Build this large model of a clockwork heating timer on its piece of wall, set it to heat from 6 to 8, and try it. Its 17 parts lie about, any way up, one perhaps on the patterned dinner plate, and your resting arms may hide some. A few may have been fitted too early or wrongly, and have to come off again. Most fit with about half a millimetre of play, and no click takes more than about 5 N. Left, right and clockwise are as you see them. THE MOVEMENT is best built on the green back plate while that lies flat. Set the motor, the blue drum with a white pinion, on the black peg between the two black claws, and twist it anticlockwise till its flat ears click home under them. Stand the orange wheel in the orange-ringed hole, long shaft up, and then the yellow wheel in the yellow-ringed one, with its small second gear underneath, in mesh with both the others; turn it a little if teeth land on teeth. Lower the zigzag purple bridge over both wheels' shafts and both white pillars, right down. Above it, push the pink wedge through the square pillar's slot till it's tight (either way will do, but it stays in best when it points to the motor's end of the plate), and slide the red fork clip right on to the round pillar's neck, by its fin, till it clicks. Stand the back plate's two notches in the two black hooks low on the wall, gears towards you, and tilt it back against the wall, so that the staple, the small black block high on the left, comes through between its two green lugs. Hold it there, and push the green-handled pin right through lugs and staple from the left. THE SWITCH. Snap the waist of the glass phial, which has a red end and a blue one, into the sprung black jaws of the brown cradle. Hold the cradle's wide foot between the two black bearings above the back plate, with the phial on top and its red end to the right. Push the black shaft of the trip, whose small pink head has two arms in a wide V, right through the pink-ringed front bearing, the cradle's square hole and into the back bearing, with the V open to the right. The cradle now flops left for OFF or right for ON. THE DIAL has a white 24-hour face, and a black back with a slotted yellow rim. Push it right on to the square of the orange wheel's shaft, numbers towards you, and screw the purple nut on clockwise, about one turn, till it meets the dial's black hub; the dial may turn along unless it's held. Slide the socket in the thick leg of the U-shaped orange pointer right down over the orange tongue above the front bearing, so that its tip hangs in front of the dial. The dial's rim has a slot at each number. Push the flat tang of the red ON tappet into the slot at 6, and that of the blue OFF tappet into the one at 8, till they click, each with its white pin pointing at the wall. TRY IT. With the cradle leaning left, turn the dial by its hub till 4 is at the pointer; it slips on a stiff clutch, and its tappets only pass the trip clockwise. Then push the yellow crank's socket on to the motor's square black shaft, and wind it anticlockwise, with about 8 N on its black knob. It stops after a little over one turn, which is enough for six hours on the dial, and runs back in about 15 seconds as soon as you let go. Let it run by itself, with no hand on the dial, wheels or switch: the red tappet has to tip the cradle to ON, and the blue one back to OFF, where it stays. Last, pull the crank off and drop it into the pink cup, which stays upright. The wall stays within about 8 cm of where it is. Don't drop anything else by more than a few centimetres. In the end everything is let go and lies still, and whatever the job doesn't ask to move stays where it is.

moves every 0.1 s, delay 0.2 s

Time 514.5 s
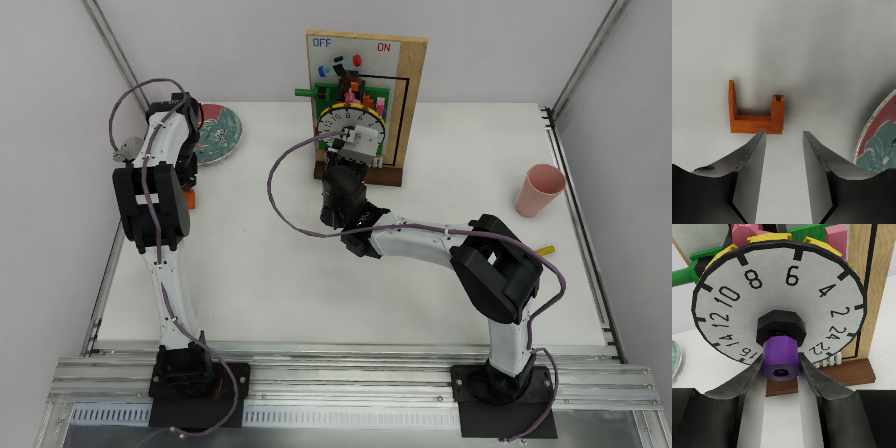C560 R508677403517499599596522484026 L405727413450586499485492599032

hold
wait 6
R500499500501499508490
R500499500502499516490
R500500500503498523490
R500499499504497528490
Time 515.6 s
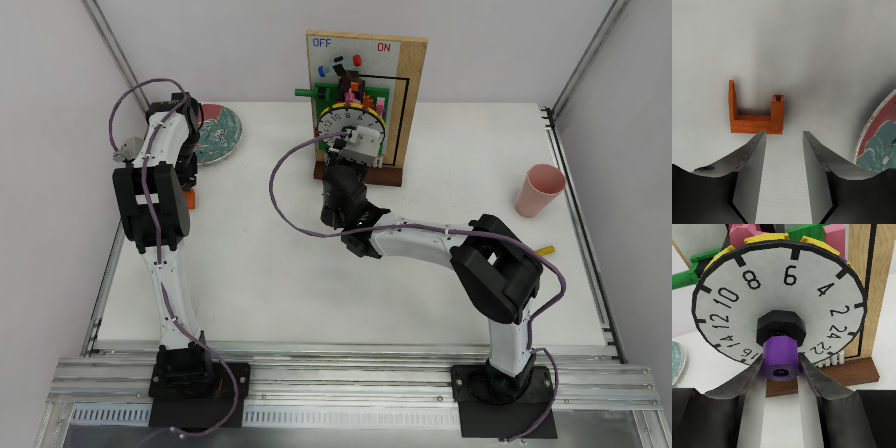C560 R508677403517499599595527484026 L405727413450586499485492599032

R500500498504496530490
R500499497505495531490
R500499497505494532490
R500499497505494532490
R500499497505494531490
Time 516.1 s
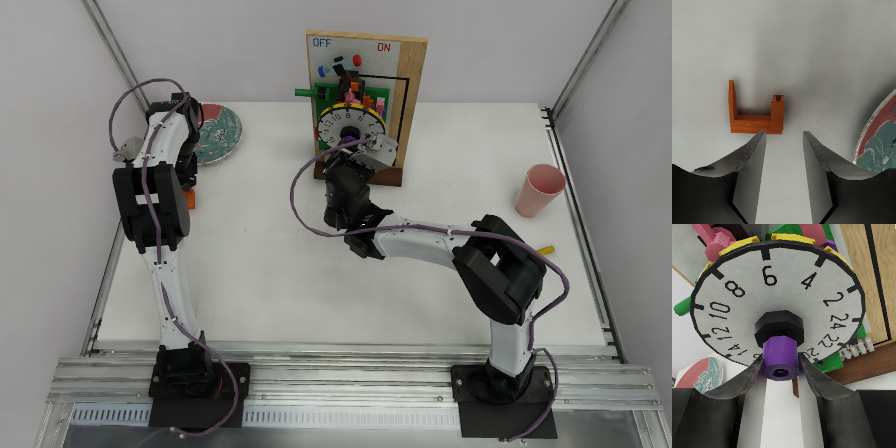C560 R508677403518500598584552485026 L405727413450586499485492599032

R500499497505494531490
R501499496505494530490
R501499496505495530490
R501499495504495530490
R502499495504496529490
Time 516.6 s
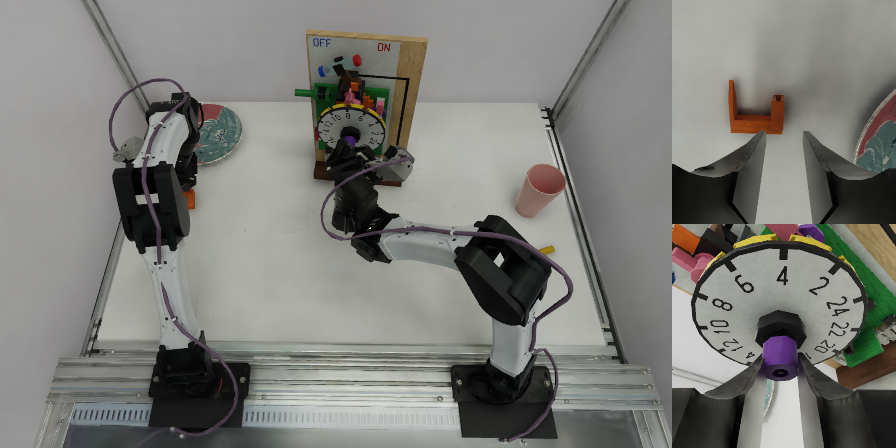C560 R508677403516499599560579491026 L405727413450586499485492599032

R502499495504496529490
R502499495504496529490
R502499495504496530490
R502499495504496530490
R503499495504497530490
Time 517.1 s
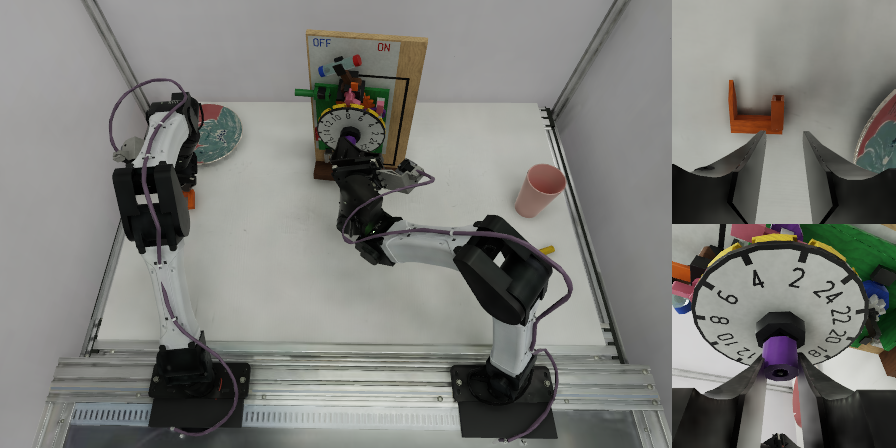C560 R508677403514499599527596497026 L405727413450586499485492599032

R503499496504497530490
R503499496504498531490
R503499497505498531490
R504499497505498532490
R504499497505498532490
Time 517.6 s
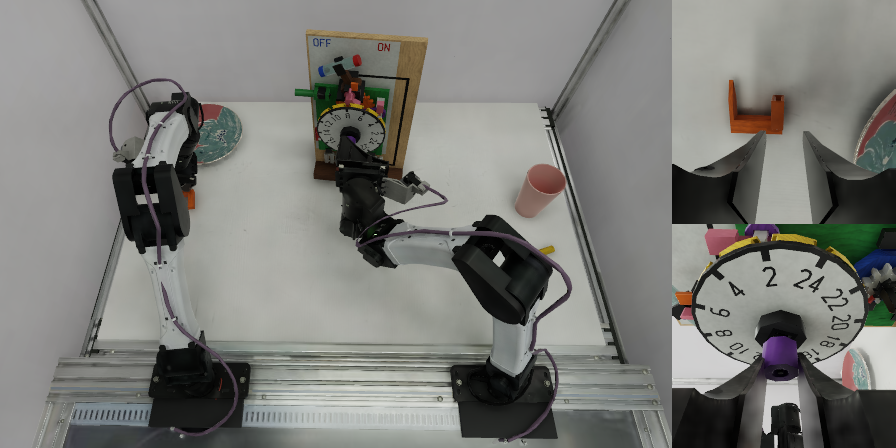C560 R507677403513499599494600501026 L405727413450586499485492599032

R504500497505498532490
R504500497505498531490
R504500496504498523490
R504500496503499515490
R504500496502499509490
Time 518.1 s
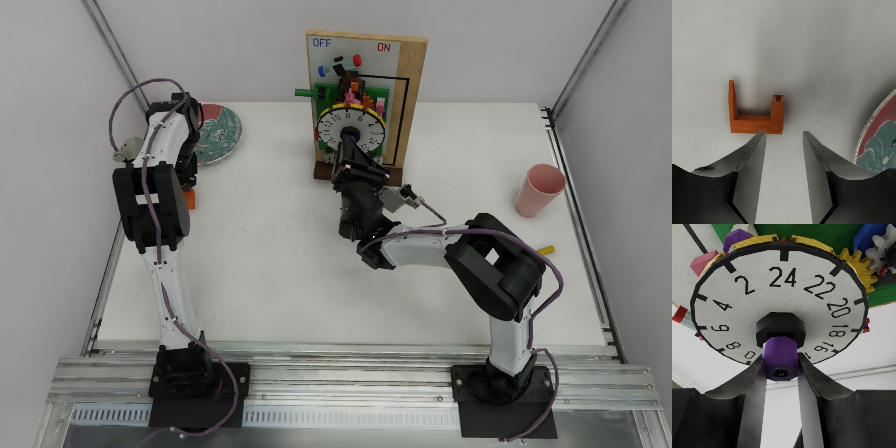C560 R507677403513499599464593506026 L405727413450586499485492599032

R504500496502499506490
R500500500500500500490
R500500500500500500490
hold
hold
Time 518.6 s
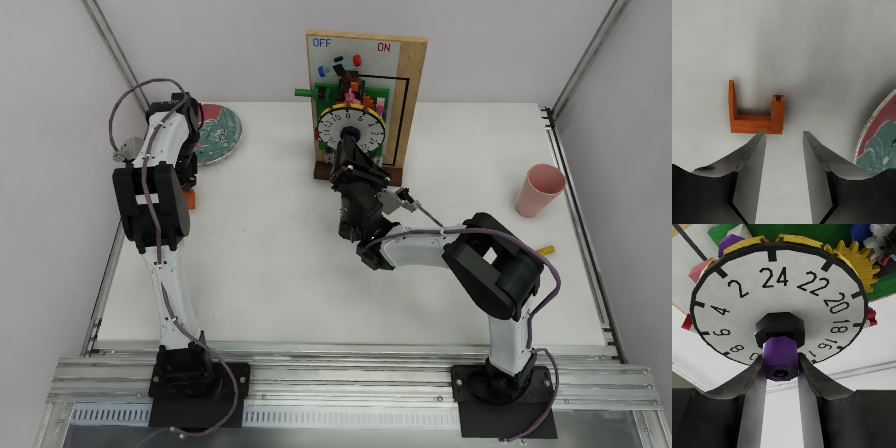C560 R507677403512499599457590506026 L405727413450586499485492599032

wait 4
R502499500501500500530
R503499500502500500530
R503499500502500500528
R503500500
R504501500
R504502500
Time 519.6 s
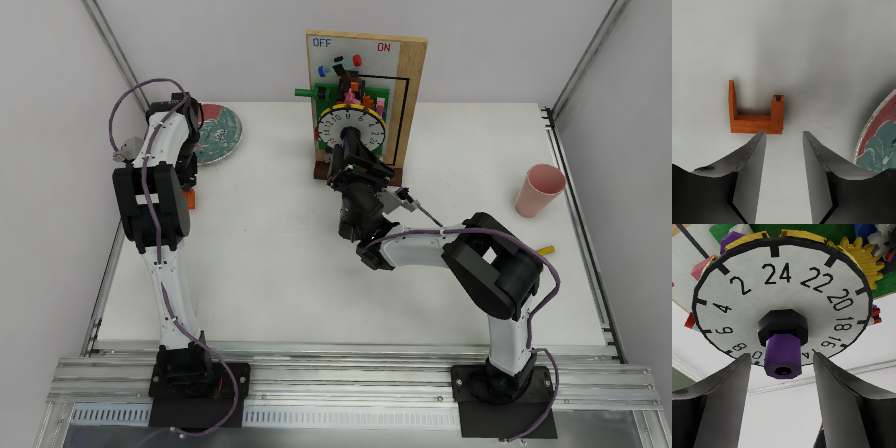C560 R507676403512498599455589507056 L405727413450586499485492599032

R504503500
R503504499
R502504499
R501502499
hold
